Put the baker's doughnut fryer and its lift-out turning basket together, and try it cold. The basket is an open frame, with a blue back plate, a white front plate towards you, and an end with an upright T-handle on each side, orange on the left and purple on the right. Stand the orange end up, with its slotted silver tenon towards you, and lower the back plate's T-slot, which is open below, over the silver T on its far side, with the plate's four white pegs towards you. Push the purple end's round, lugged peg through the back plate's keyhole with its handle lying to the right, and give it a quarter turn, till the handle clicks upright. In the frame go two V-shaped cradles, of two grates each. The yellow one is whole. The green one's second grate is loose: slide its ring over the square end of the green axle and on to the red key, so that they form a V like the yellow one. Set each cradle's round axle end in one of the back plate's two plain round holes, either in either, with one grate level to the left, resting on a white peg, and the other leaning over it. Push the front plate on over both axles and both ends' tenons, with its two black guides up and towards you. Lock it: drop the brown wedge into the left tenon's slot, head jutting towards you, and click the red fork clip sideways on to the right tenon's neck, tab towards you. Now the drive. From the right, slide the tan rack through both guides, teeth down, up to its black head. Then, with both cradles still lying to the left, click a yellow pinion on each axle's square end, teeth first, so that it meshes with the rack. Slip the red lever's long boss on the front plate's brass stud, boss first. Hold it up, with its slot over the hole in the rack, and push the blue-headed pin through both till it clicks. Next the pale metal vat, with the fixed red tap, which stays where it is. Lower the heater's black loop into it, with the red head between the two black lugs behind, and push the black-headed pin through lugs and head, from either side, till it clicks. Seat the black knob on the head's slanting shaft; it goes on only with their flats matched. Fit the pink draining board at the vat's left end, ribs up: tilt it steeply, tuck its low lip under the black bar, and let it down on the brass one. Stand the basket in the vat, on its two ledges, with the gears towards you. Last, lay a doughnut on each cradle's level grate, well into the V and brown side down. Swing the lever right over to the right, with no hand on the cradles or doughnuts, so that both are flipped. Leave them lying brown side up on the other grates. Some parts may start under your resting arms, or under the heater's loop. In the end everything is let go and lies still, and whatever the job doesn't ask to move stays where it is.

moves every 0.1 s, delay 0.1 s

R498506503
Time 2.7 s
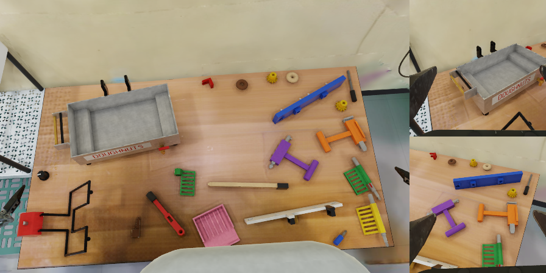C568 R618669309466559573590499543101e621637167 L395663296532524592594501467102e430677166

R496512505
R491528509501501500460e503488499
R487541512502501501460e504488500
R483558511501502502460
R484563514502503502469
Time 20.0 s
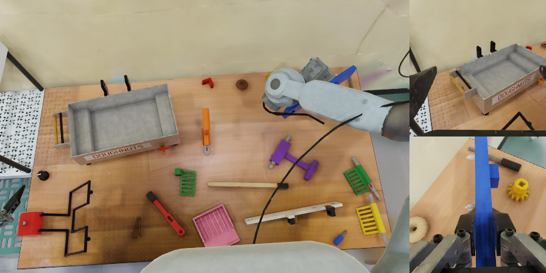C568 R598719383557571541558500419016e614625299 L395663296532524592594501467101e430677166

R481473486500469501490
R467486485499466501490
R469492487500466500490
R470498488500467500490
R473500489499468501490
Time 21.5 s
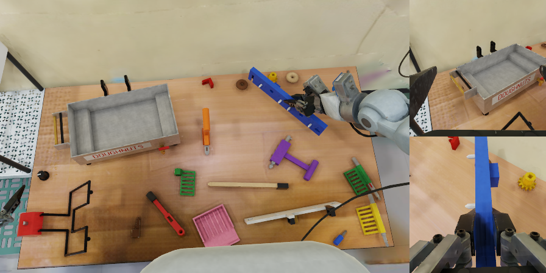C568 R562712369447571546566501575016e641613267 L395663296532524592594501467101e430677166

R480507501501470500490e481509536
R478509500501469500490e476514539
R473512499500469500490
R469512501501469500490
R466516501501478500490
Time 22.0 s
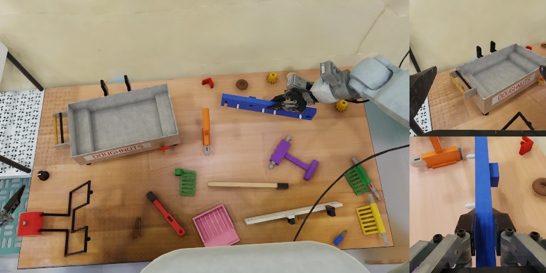C568 R548717365430571507511501599016e629617286 L395663296532524592594501467101e430677166

R465519502501488499490
R472515499500494500490
R480509498e492512506
R493503501e500508499
R497500501
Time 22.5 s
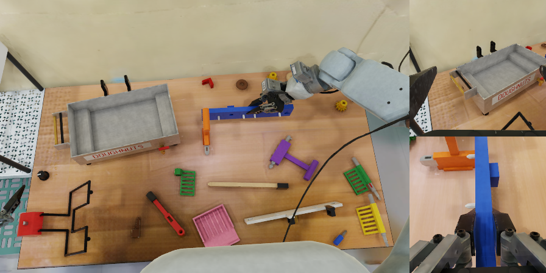C568 R534724364430571495494501600016e617623297 L395663296532524592594501467101e430677166

R499498501
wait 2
R499499499
R499499499
R499501499
R499503500
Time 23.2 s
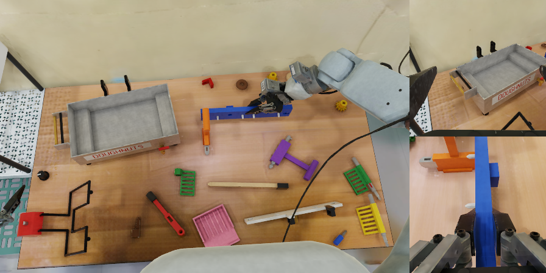C568 R534724364430571495494501600016e617624297 L395663296532524592594501467101e430677166

R499505500
R499505500
R499506500
R499506500
R499508500
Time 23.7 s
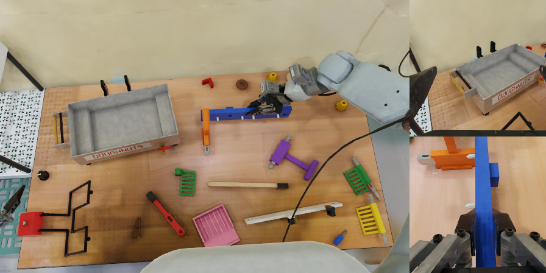C568 R534726364430571495494501600016e616625297 L395663296532524592594501467101e430677166

R499507500
R499507500
R499506500
R499505500
R499505500
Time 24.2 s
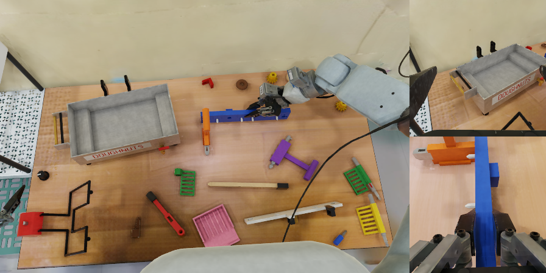C568 R533730364430571495494501600016e615627298 L395663296532524592594501467101e430677166

R499505500
R500505499
R500505499
R499506500
R499504500
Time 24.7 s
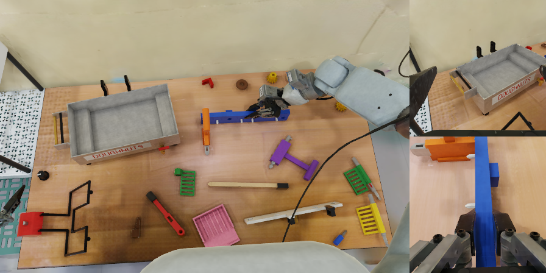C568 R534732364430571495494501600016e614628298 L395663296532524592594501467101e430677166

R499504500
R500504500
R499505499
R499505499
R499503500
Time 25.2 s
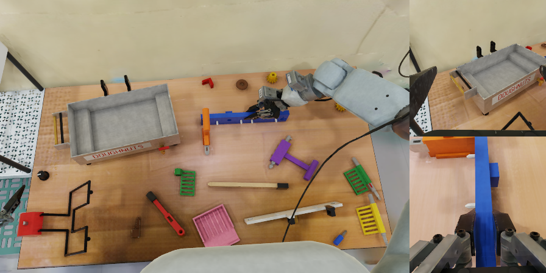C568 R534734364430571496494501600016e614629299 L395663296532524592594501467101e430677166

hold
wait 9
R500500500
R500500500500500500523
R500500500500500500523
R500500500500500500519
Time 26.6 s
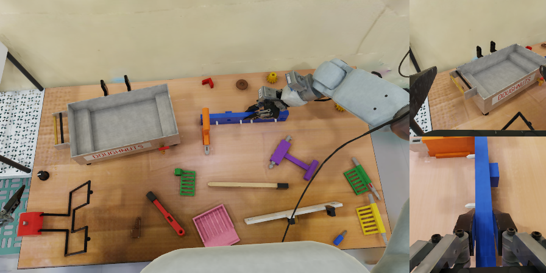C568 R533734365430571496494501600025e613630299 L395663296532524592594501467101e430677166

R500499501500500500506
hold
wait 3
R505494500
R509490500
R518482502
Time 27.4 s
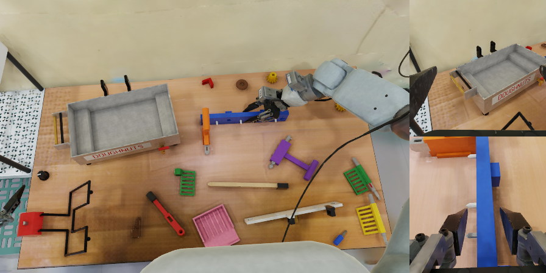C568 R534733364430571495494501600037e614629298 L395663296532524592594501467101e430677166

R523477501
R530477494501504501500
R534480486501506502500
R541488469501512505500
R543492460502518507500e553495429
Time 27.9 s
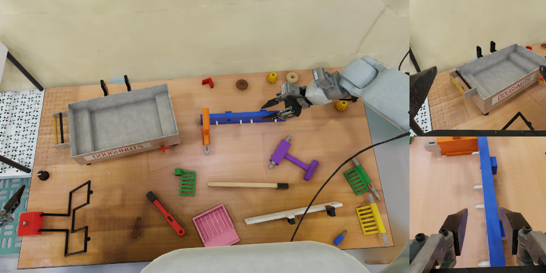C568 R549723362428569502502499600037e626623287 L395663296532524592594501467101e430677166

R543500448501521508500e549498418
R536503447502522510500
R531507445502522510500
R532513444501521509500
R524518449501516507500
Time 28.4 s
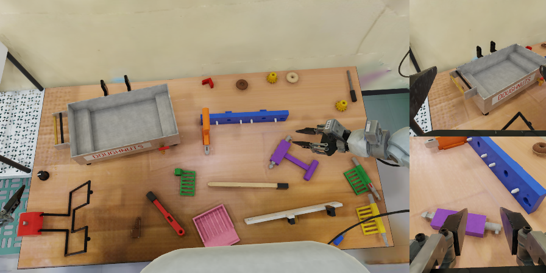C568 R574725338426555538545498589037e647620251 L395663296532524592594501467101e430677166

R518522456500512505500
R506519473499507503500
R500517485499503502500
R497507496
R500504498
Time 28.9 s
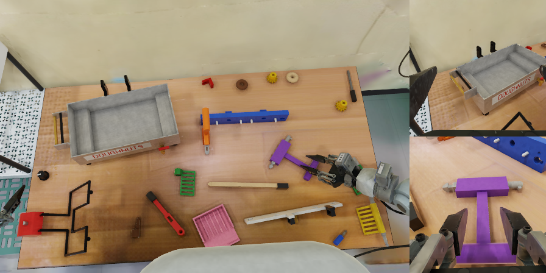C568 R578733326428551547555500584037e649619243 L395663296532524592594501467101e430677166

hold
hold
hold
R497502502
R494505505
R487509508
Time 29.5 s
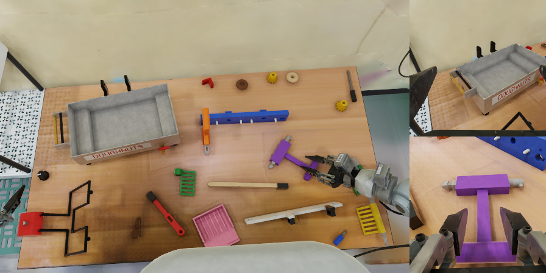C568 R578734326428551547555500584037e648620244 L395663296532524592594501467101e430677166

R484512510
R485512509
R489511507
R492509505
R492508504
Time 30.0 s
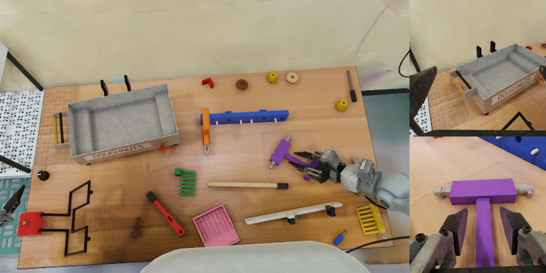C568 R570738331428551547555500584037e647624252 L395663296532524592594501467101e430677166

R496506503
R498504501e500504498
R500502500500501499462e501503495
R500500500500501499462
R500500500500500500474
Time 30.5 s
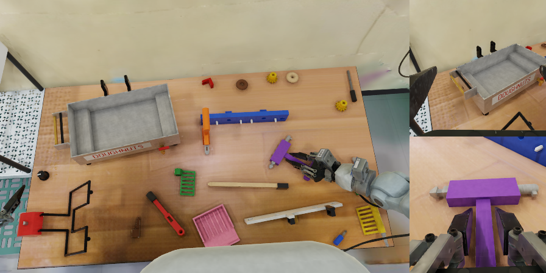C568 R569740332429551547555500583021e646626253 L395663296532524592594501467101e430677166

R500500499500500500485
R500500499500500500485
R500500500500500500485
R500493500 L506501502
R500486499 L512503503500501500500
R498472501502497497490 L528506508499504500460e500491491
R495463502505494495490 L540507512499506501460e498490490
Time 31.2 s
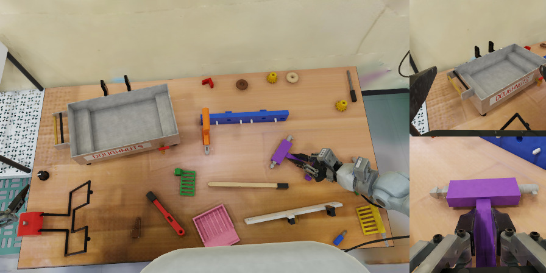C568 R569738331429553547555500584016e647624250 L398664297533524591594501466096e431677166

R489460505512487490490 L555511515498510502460
R486465504516480484490 L562512518497512502460
R485468505517479482490 L565511519497515501469
R486471506518479482490 L566509519497517501481
R486474504517478482490 L564511518497518502494e461493520
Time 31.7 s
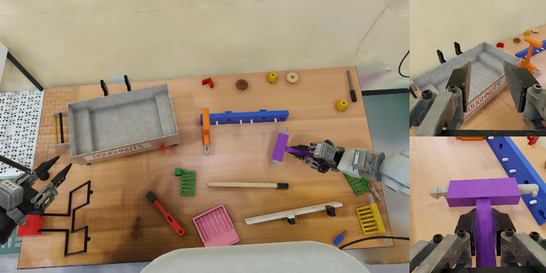C568 R565723332431561539524468592016e649618242 L425670306549529582586501448032e425675167

R487476505517479482490 L564511518497519502500e454491527
R486477506518479482490 L565512517496520502500
R486478504517479482490 L564512517496521502500
R485478504517478482490 L562513517496521503500
R484478504518478482490 L561514517496521503500
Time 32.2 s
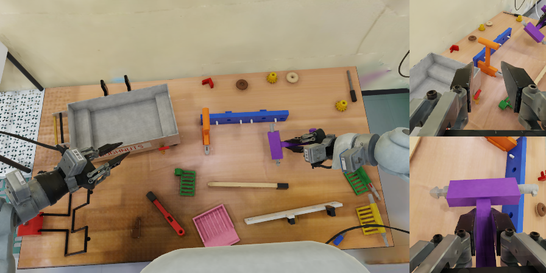C568 R560713334440572534473442576016e649617241 L458676316573536559563500422029e403672185

R483479504518478482490 L561513517496521502500e459483576
R483479503517478482490 L560514517495520502500e470486582
R481477504517478482490 L559516517495519503500
R480476503517478481490 L560515517496519503500
R478475503516480483490e498506514 L561513518497518502500
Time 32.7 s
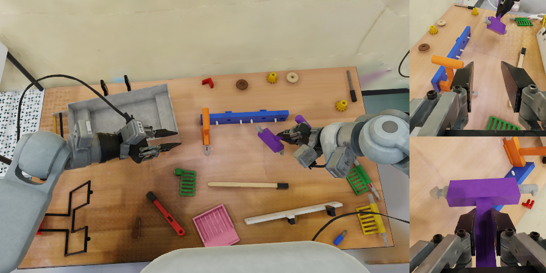C568 R553704336453580537428441537016e648616245 L489683325587543526531495405029e389669223

R477475503515481485490e497506515 L561513518497516502500
R481480502510486490490 L560515517497514502500
R486484501506491494490 L559516516497513502500
R494490502504496497490 L552516513497510501500
R497495501 L545515511498507501500
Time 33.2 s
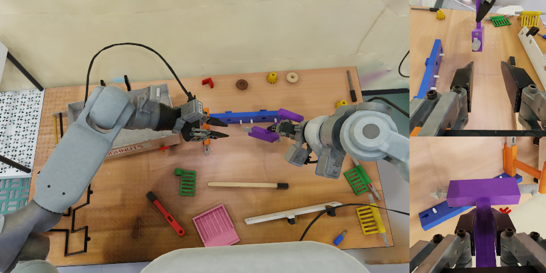C568 R546695337459581541412453506016e647618252 L519690333589546500505491401029e405676257

R499498500 L530512507499503501500e517496523
R500498501 L519507504499502500500e507494515
R500498501 L506505502
R500498501 L502502501
R500498501
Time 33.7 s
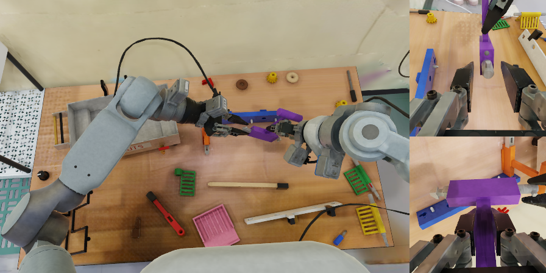C568 R545695337459581541412453506016e647618252 L531694336588546495500489401029e413676268

R500498501
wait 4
L505502499
L509504499
L516508499
L519512499500499501500
